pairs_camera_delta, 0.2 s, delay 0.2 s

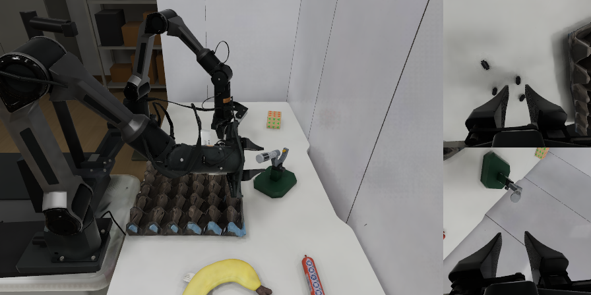R 84 29 658, 79 3 61, -4 -99 10, 43. L 5 -52 1058, 1 83 55, -37 52 -77, 31. Camera 598, 0 -83 -56

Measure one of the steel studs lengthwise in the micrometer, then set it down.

R: position x=-5 y=+10 z=+64 rotation rx=-6.5 ry=-10.8 rz=-18.7 grip=-1 | L: position x=+2 y=+3 z=-2 rotation rx=+0.0 ry=+0.7 rz=+0.1 grip=-1
